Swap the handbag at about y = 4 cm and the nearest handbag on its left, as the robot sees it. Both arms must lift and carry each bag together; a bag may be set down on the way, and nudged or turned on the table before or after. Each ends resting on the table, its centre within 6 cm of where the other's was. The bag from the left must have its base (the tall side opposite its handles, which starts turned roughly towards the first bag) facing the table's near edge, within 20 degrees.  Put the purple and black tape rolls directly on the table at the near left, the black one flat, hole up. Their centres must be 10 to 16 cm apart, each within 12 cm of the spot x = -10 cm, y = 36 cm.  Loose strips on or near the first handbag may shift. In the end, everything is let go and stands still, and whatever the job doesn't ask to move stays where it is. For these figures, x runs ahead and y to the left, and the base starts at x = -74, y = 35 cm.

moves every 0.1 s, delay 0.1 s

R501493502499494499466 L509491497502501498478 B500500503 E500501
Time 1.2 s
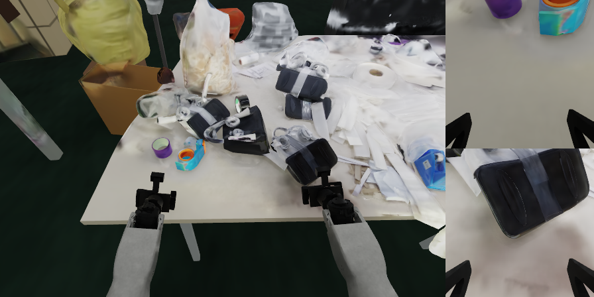C548 R590683359509562578598482502089e584653209 L441688357488564576598519500089e451653207 E500549

R503488503497489498466 L516480495504501496478
R510474507496481496479 L530466489506503492488
R519463511496477494500 L542458485508504490500
R516461513495470494500e593468530 L548459482507505489500
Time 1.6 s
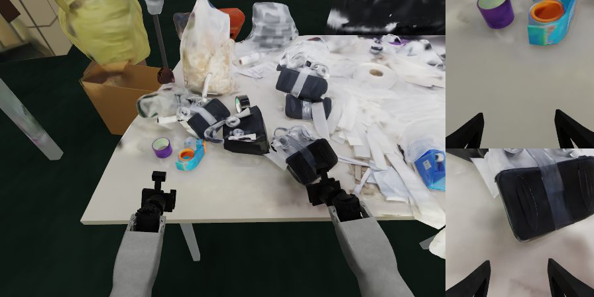C548 R588678360496564577596481520054e595651211 L448680354493560579599513499066e453653203 E500549

R514461513493465493500e599457537 L549465481505504490500
R514464514492460493500e602447545 L547473481502505491500
R518464515491456492500e601437553 L546478482500505491500
R522467517490453490500e596430561 L545486482497506492500
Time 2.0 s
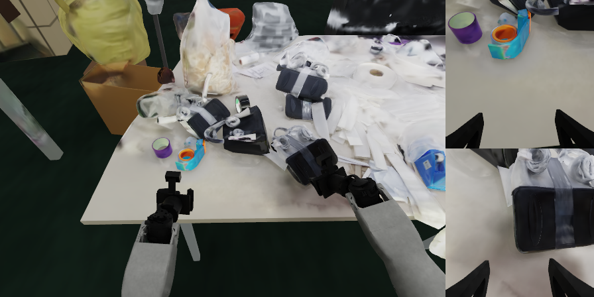C548 R587670363478567570586480547055e615643219 L468667347507556582600500492067e461653195 E500549

R526471517489450489500e585429564 L545491482495506493500
R528474516490452490500e571431566 L546494482494507494500
R533478514491460490500e556439558 L526496490496504496500e500500499
R535480514492463490500e541446556 L526496491496503496500e499500500
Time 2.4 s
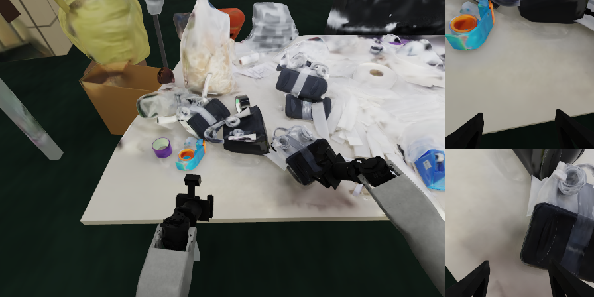C548 R586665366456573553561480577055e632631232 L487665339520561577598490483067e465652192 E500549

R532484511494471491500e528457545 L513497495498502499500
R527486512494472492500e517464545 L522495492497503497500
R522488512496479494500e508474536 L517496494498503497500
R518488514497479495500e500479538 L528495490496504496500e478501507
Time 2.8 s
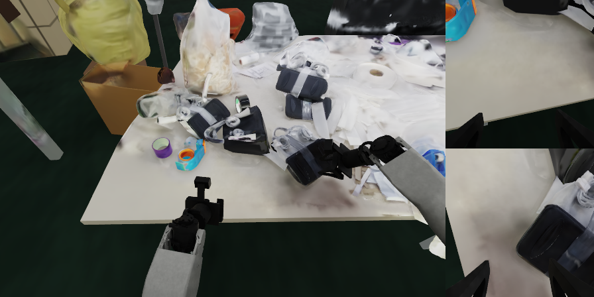C548 R592662368448580531529483594055e640619245 L495665336524565572597486480067e465652192 E500549

R513489513498485497500 L518496494498502497500
R509490514498485498500 L525496491497507500500e455501516
R506493511498488498500 L513496496499504501500e463500515
R504496511497483497500 L530495490498510500500e450499524
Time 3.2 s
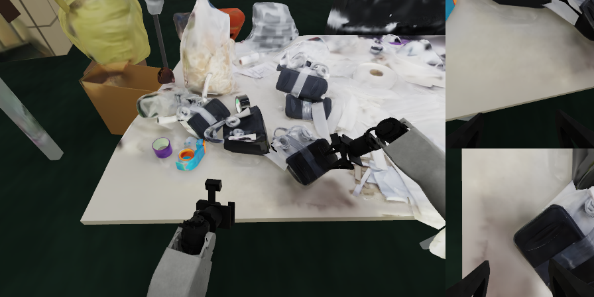C548 R597659371447583513504486599055e639613257 L505665332530567568595481476067e458652194 E500549

R503491514496476498500 L533495488500515505500
R506490517495472496500 L538494488502520508500
R504486520496472497500e473473554 L536493490505523511500e435486561
R503485520496471497500e471469554 L533493492506525513500e436479573
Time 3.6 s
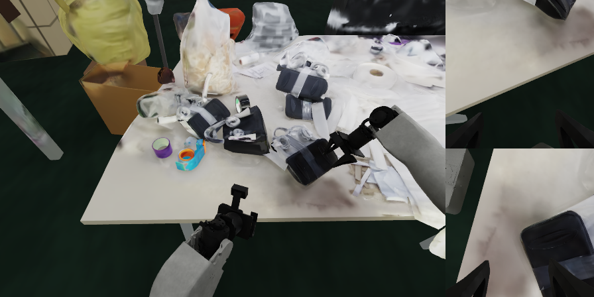C548 R599659373450586491473494596055e633608270 L521665324542570559588485456067e439651205 E500549

R504488516496475497500e475471545 L525493496507522512500e445476571
R505489515497480498500e478472538 L522494497506520511500e456476567
R502489513499489499500e486481525 L513496500505513508500e470482548
R500490510501497500500 L503496505503507505500e482488530
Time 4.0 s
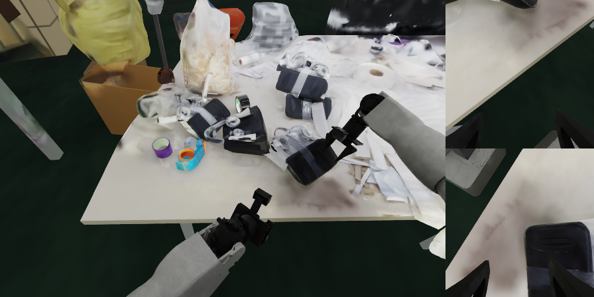C548 R601657376458587474446500584055e626600283 L531664319547572552577496436067e425646222 E500549

R499495505 L496494510502502502500
R501502500 L495495509
R501503499 L500498502
R500502499
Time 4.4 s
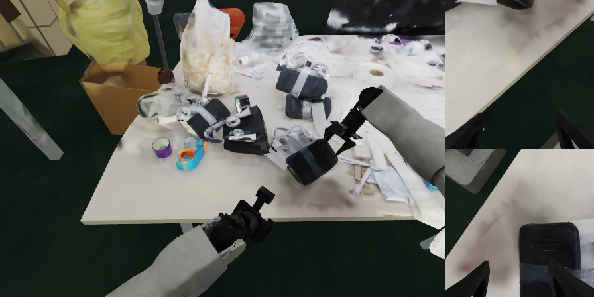C548 R600655379459587474445499583055e625598286 L531663321547572551574500433067e421643229 E500549

L500498502
L500499502
hold
B504497503
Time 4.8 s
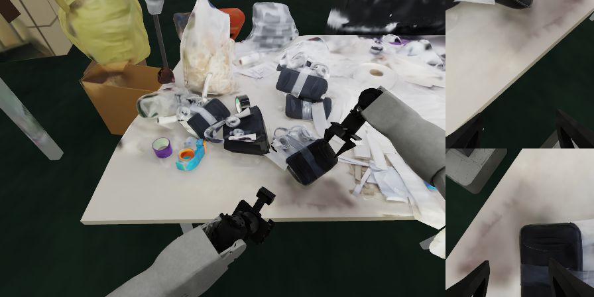C548 R600655378459587474445499583055e625598286 L531663321547572551574500433067e421643229 E500549

B508494506
B512492509
B515489510
B517489511
B517488511
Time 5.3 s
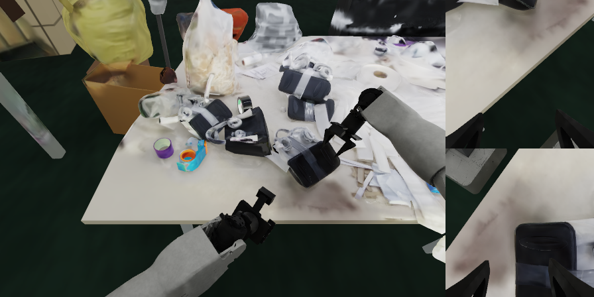C549 R596657383459587473444499583055e622599290 L528665324546572552575500434067e418644231 E500549

B517488511
B517488510
B517488510
B517489510
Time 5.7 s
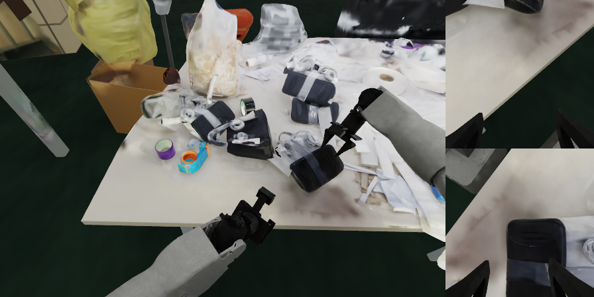C549 R597658380459587473444499583055e622600288 L529666323546572551574500433067e418645230 E500549

B517489511
B516489511
B516489511
B516488511
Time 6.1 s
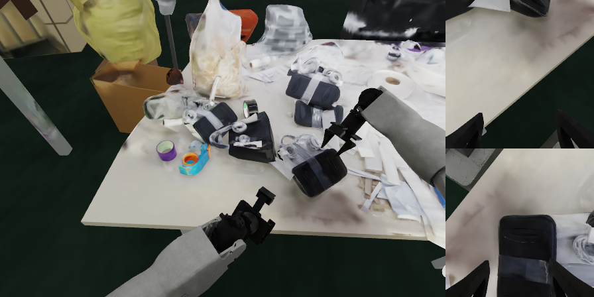C549 R601657379459587473444499583055e627600286 L533665321546572552575500433067e424644228 E500549

B517488511
B517488510
B517488510
B517488510
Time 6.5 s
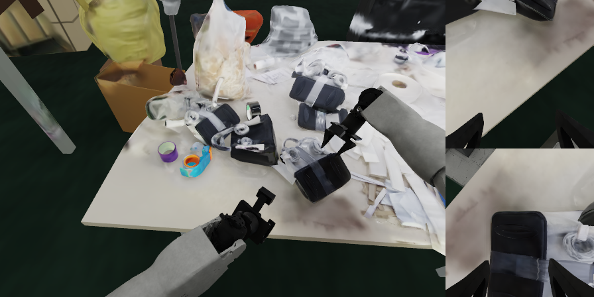C549 R597651380459587473444499583055e622594287 L529659322546572552575500434067e419638228 E500549

B517488511
B517489511
B517489511
B517489511
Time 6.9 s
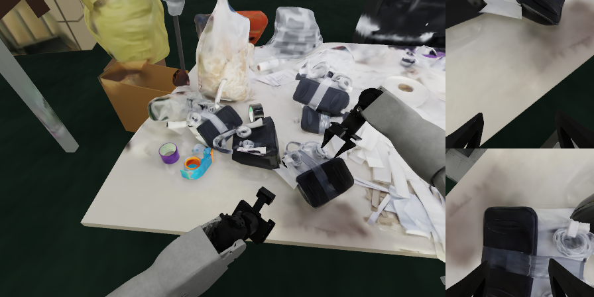C549 R597654381459587473444499583055e623596289 L529662323546572552575500434067e419641229 E500549

B516488510
B516488510
B516488510
B517488511
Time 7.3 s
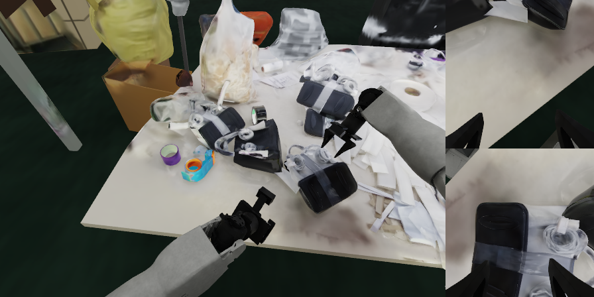C549 R598656381459587473444499583055e623598288 L530664323546572552575500434067e420643229 E500549

B517488511
B517488511
B517488511
B517488510
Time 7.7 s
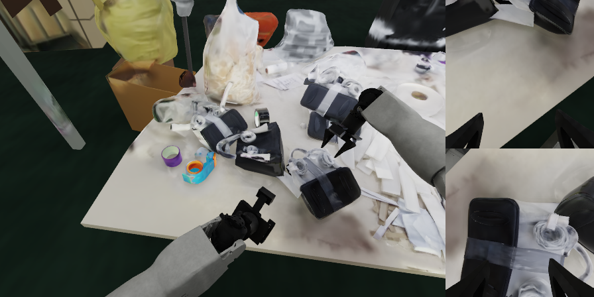C548 R600657379459587474445499583055e625599286 L532665321547572551574500433067e421644229 E500549

B517489510
B516489510
B516488511
B516488511
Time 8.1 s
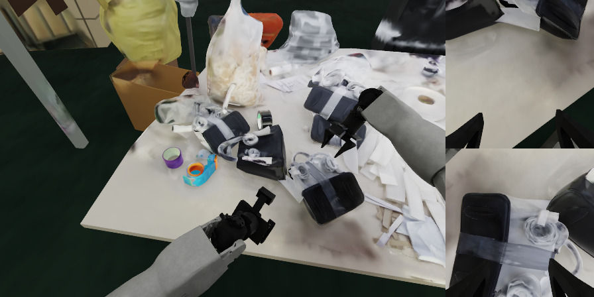C549 R598659380459587473444499583055e624602287 L530667322546572551574500433067e420646229 E500549

B517488511
B517488511
B517488510
B517488511
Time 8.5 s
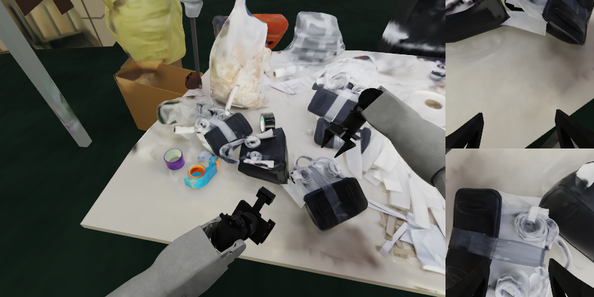C549 R597658385459587473444499583055e623601293 L529667327546572552575500434067e419646234 E500549

B517488511
B516488510
B516488510
B516488510
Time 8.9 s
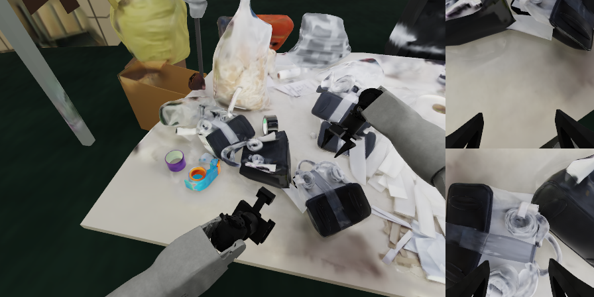C549 R597657379458587474445499584055e622600286 L529665322547572551574500433067e418645230 E500549

B517489511
B517489511
B517489511
B517488511
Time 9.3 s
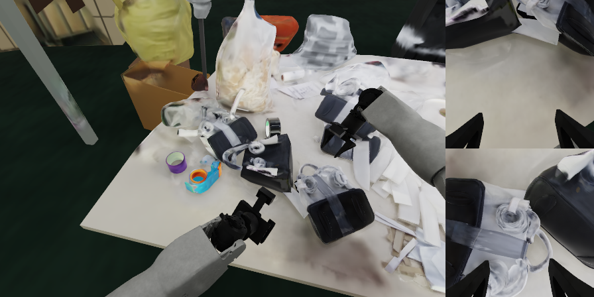C549 R597656382459587473444499583055e622598289 L528664324546572551574500433067e418643232 E500549

B516488511
B516488511
B516488510
B516488510
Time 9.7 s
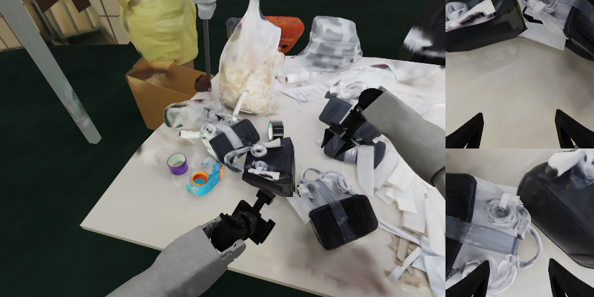C549 R599656381459587473444499583055e625599289 L531664323546572552575500433067e421644230 E500549

B517488510
B517488511
B517488511
B517488511
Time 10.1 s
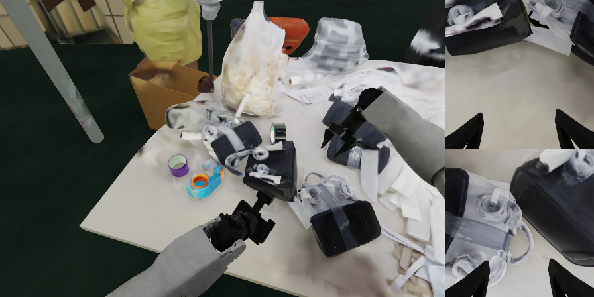C549 R593653381459587473444499583055e618596288 L525662323546572551574500433067e415641230 E500549

B516488511
B516488511
B516488510
B516488510
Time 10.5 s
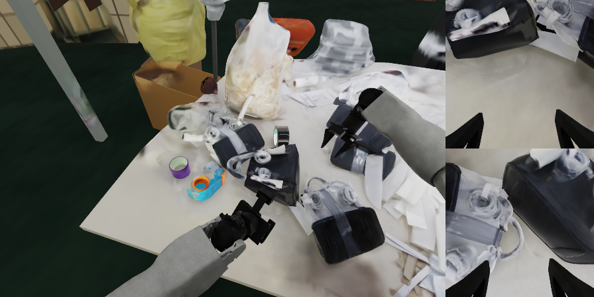C548 R596650382459587473444499583055e622593289 L528659323546572552575500434067e419638229 E500549

B517488510
B517488511
B517488511
B517488511
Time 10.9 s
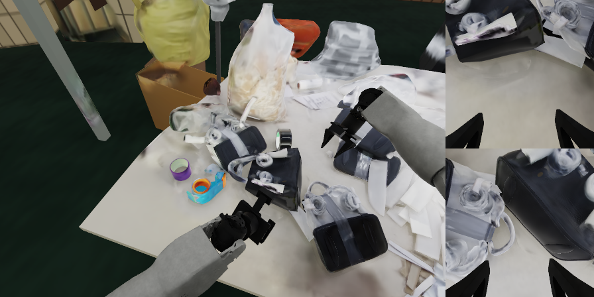C549 R594661381459587473444499583055e619603288 L526669323546572552575500433067e416648230 E500549

B516488511
B516488510
B516488510
B516488510
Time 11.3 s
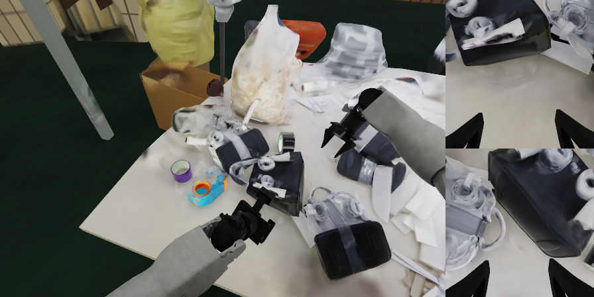C549 R596655381458587474445499583055e621598288 L528663323547572551574500433067e417642231 E500549

B516488511
B516488511
B516488511
B517488511
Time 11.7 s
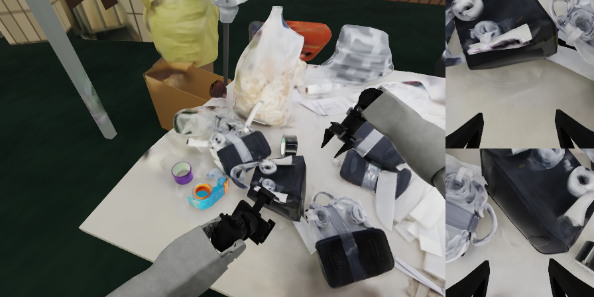C549 R599653382459587473444499583055e624596289 L531662323546572552575500434067e421641230 E500549

B517488511
B517488510
B517488510
B516488511
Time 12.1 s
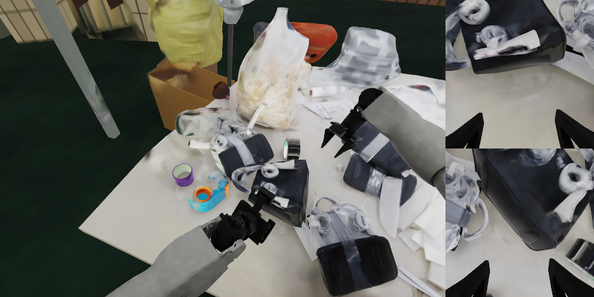C549 R594658379458587474445499584055e618600286 L525666322547572551573500432067e413645231 E500549

B516488511
B516488511
B516488510
B516488510
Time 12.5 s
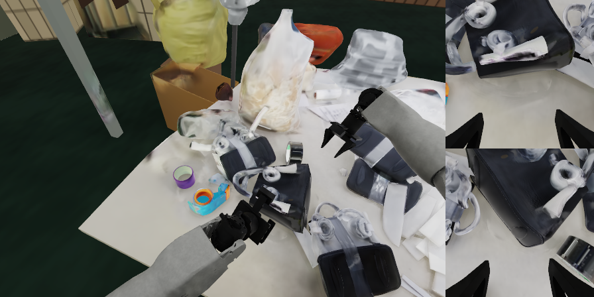C549 R595655380459587474444499583055e620598287 L527664322546572551574500433067e416643230 E500549

B516488510
B516488511
B516488511
B517488511
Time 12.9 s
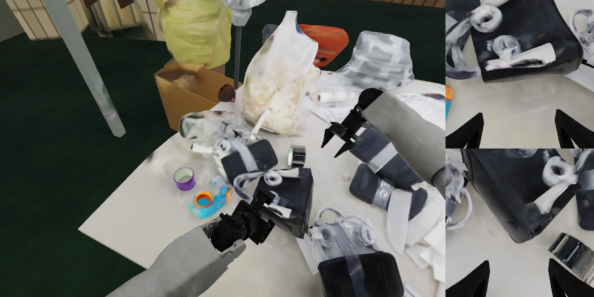C549 R598656381459587473444499583055e624598288 L530664323546572552575500434067e420643229 E500549

B517488511
B513491507
B508494504
B504496502
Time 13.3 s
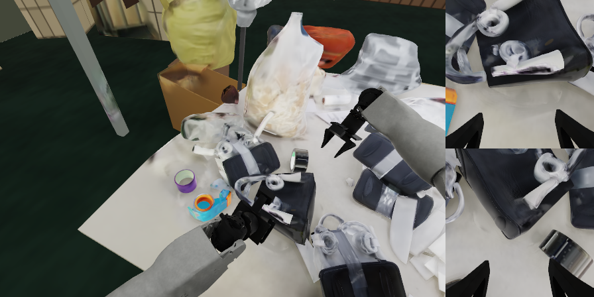C548 R597655383459587473444499583055e622597290 L529663325546572552575500433067e419642232 E500549

hold
hold
hold
E424567
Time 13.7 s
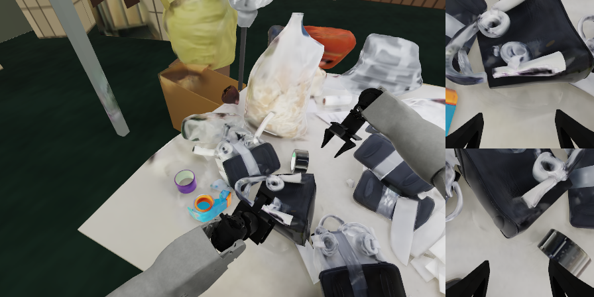C549 R598656381459587473444499583055e624599289 L530664323546572552575500434067e421644229 E498550

E424567
E457527
hold
hold
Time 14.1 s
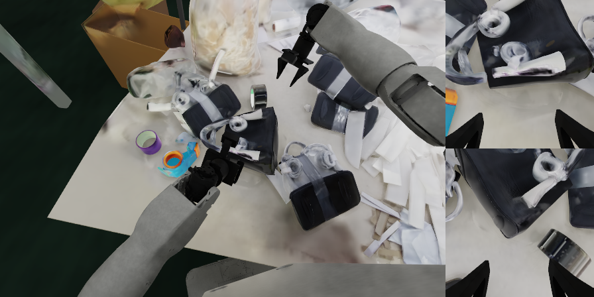C563 R560656395468587463424499565055e610599313 L510665321531572562590500456067e430644202 E485563

R501512500 L501513502
R501525499 L503526504499500501500
R501544497499501500500 L503547507497501502500
R499558494499501499500e483509500 L505557510496501502500e495495520
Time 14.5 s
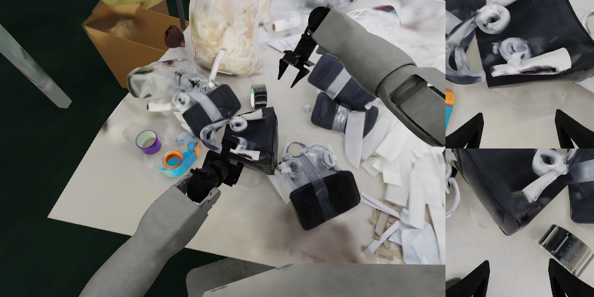C563 R562661396466587464425498566055e608600313 L510672322530573561590500456067e430644203 E485563

R494562490e480510500 L505559514497500503500e498496525
R494556491499501500500 L503553518497500503500
R489544491 L502543524
R484539487 L509537522
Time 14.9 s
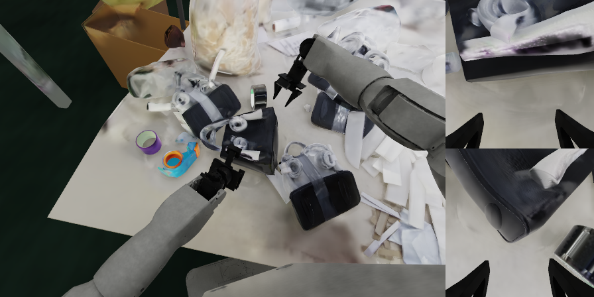C563 R562684393466587464427500568055e602605312 L512695326528577557589501455067e430643210 E485563

R480527482 L514523521
R481520479 L514512520
R483508479 L514500523e510498524
R489500480 L515494524e509497526
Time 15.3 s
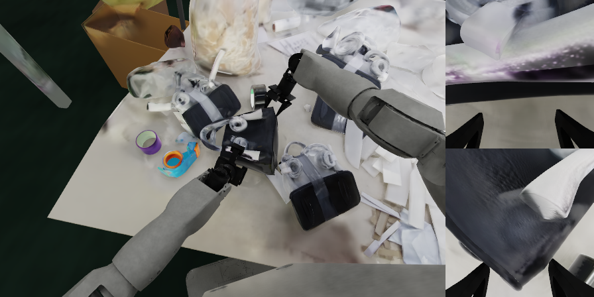C563 R554693387466587464426499567055e600609309 L517705332528578556589500455067e436645217 E485563

R487497479e526500491 L514490525
R484498477e521500493 L518486527503500498500
R475490480498496502500 L511476523504500497500
R468485482497495503500 L504466521505500496500
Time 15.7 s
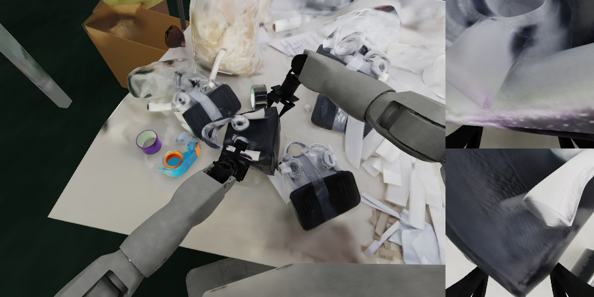C563 R556690385467589469430499571056e610608307 L518707336526581552589501454067e438644223 E485563

R465481483496494503500 L498456520506499496500
R466476485497495503500 L496446522507499496500
R474466487497495502500 L503432523508499495500e483488515
R482459486497496502500 L509424522508500494500e484487519
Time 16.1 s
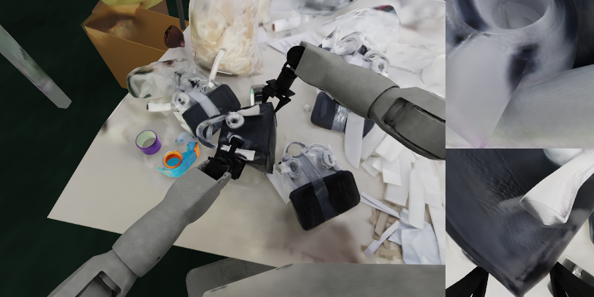C563 R549680384466589468429498570056e613606308 L513702335524583550589502455067e435642223 E485563

R486457486497496502500e517482505 L511418523509501495500
R485457487497496502500e516480506 L510419524509500495500
R486465486497495501500 L513429521509499494500
R484473484497495502500 L513438520509499494500e489486522
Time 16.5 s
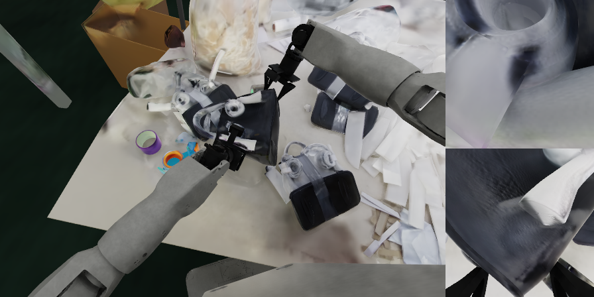C563 R548662385466589469430498571056e619599310 L512683336524583550589502454067e430639226 E485563

R485491482496495502500 L513455517508500495500e490486521
R485503481495496501500 L510464518507500495500
R482507483496496502500 L508468520508499495500
R483507482496495502500 L511471518508499495500
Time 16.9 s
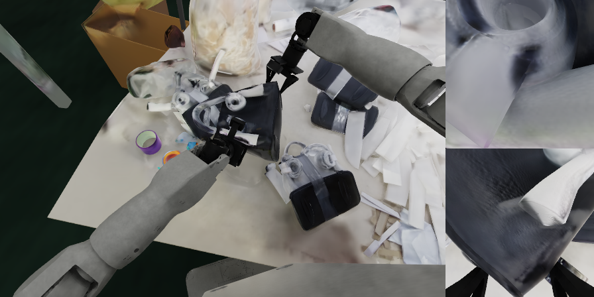C563 R549656386466589469430498571057e621596310 L513677337525583550589501454067e426636229 E485563

R483507482496495502500 L511471517508499495500
R482507482496495502500 L511471517508499495500
R482507481496495502500 L511471518508499495500
R483507482496495502500 L511471517508499495500
R476507477496496502500 L504470514508500495500
R470507472496497502500 L496470510508501495500
R461507464496498502500 L485470503508502495500e464476503
R456508459496499502500 L478470499507503495500e454469501
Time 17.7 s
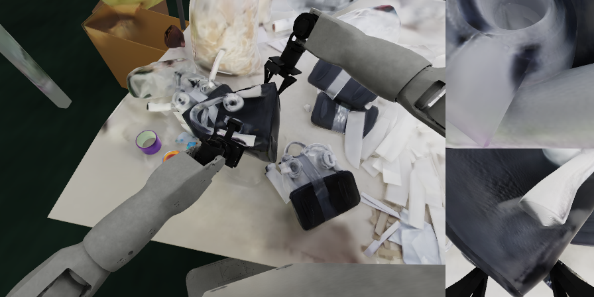C563 R546655383466589470431498572057e622596310 L509677335526583550588501453067e422634227 E485563

R453508455496499502500e502504497 L473467496507504495500
R453507454496500503500e502503497 L471465497508504495500
R456503452496499503500 L477468493508504494500e459467489
R457501451496499503500 L481469491508504494500e461466489
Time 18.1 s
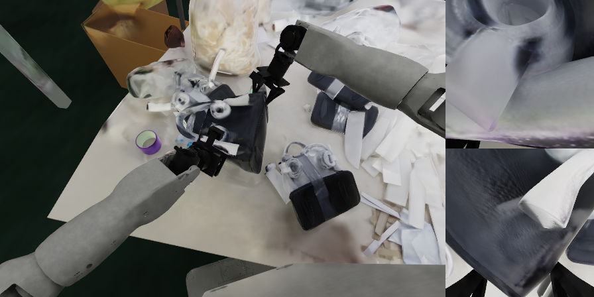C563 R535657374465589473436498576057e624597308 L495675327528583548586501448067e406623222 E485563

R457504448496500503500 L480469489507505495500
R458505447496500503500 L480469488507505495500
R460504443496500503500 L484472484507506494500
R461503439496500503500 L485474480507507494500
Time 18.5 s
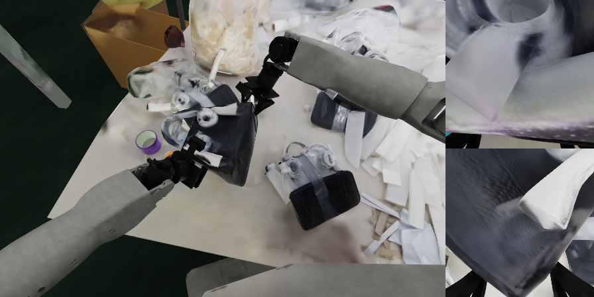C563 R525657362463589475441498580057e627599306 L482673317531582547583501444067e392611213 E485563

R463503437496500503500 L487475477506507494500
R465503436495500503500 L489476476506507494500
R468502435495500503500 L494477475506507494500
R470501433496500504500 L496478473506507494500
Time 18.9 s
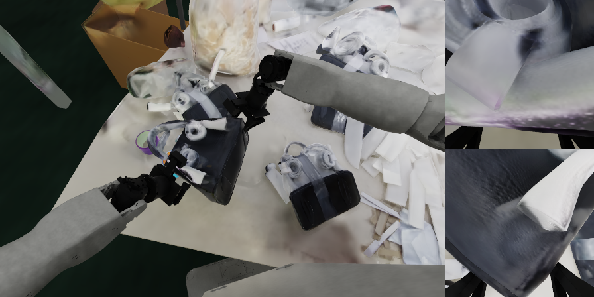C563 R516658346461589478447497585057e629602302 L470672304534582545578501438067e383599200 E485563

R472500432496500504500 L499479471505507494500
R474499431495500504500 L501479470505507493500
R477500432495500503500 L505481469505507493500
R478500432495500504500 L507482469505508493500
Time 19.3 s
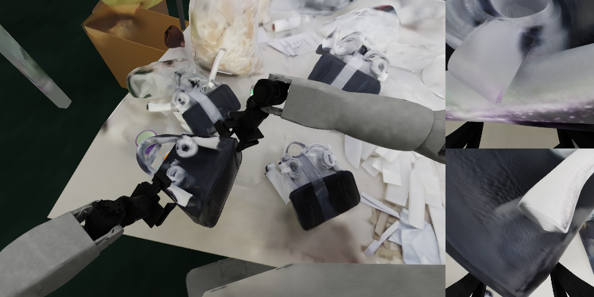C563 R511659328459589482453497588057e633606297 L462672289537582543574502433067e377588188 E485563

R481505432495500504500e501522479 L510488469505508493500
R483509432495499504500e501524477 L512493469504507493500
R485518436496499503500 L515502471504507493500
R486524440496499503500 L517508473504507493500
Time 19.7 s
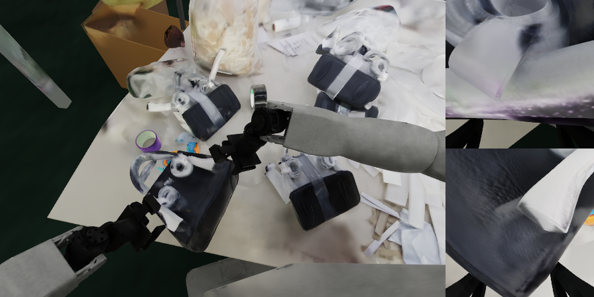C563 R509662311457589484459497591057e635612290 L457674275540582542570503428067e375579179 E485563

R487530451496498504500 L519516482504505492500
R486532458496497504500 L520521488503504492500
R487534469496496504500 L522524497503504493500
R487534476496496504500 L523525504503503494500
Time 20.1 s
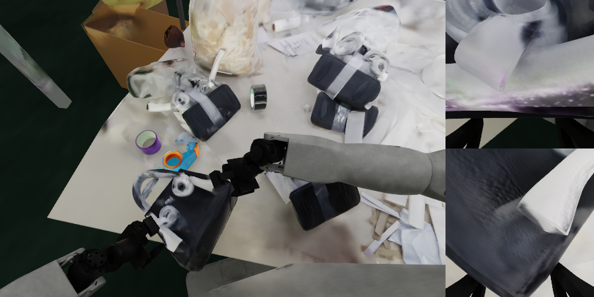C563 R509676299457589485462497592057e636618282 L456686265542581540567501426067e376579176 E485563

R487526481496496504500 L523517509504503494500
R486519482497496504500 L523510509504502494500
R485511482497496504500 L522503509504502494500
R485509482497496504500 L521501510504502494500
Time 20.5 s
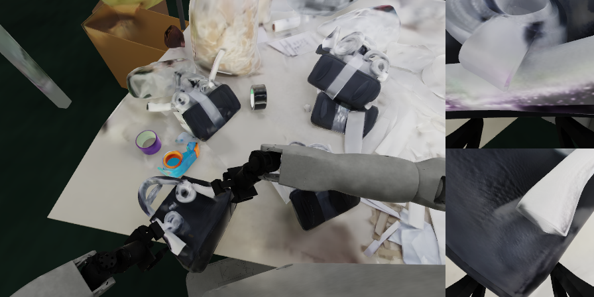C563 R509688298458589485462498592057e635621279 L456698264543582539567501425067e378586178 E485563

R485507482497496504500 L521500509504502494500
R485507482497496505500 L522500509504502494500
R486503482497496504500 L522494509504502494500
R487501482497496504500 L523490509504502494500e504510500
